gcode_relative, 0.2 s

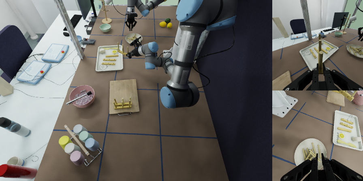R 482 -299 146, 3 34 -94, 93 33 15, 16. L 476 147 182, 67 -43 -60, -54 -84 -1, 18. Camera 357 1109 1015, 3 -57 -82, -100 -4 -1

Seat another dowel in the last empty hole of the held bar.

T1 G91 G1 X0.7 Y-19.2 Z-12.4 A-6.5 B-0.2 C3.2 S15.7
T2 G91 G1 X-4.0 Y46.9 Z-11.8 A0.0 B0.0 C5.0 S0.0
